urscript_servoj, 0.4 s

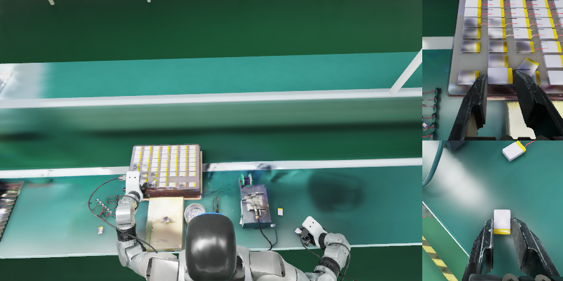R joints 13 -49 -23 32 9 -13 76, 160 -349 14, 45 45 -77, 70 -71 -1, 19. L joints -26 46 24 -17 -38 87 -8, 339 288 120, 76 -1 -65, -1 -100 1, 28. Camera -99 0 1066, 56 0 -83, -2 -100 -2
servoj([0.2254, -0.8594, -0.4101, 0.5536, 0.1539, -0.2198, 1.3352]) # right
rq_move(196) # right
servoj([-0.4547, 0.8089, 0.4175, -0.3022, -0.6566, 1.5100, -0.1317]) # left
rq_move(168) # left

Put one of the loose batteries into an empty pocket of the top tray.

rq_move(149) # right
servoj([-0.4183, 0.8076, 0.3835, -0.2811, -0.6418, 1.4360, -0.1436]) # left
rq_move(201) # left
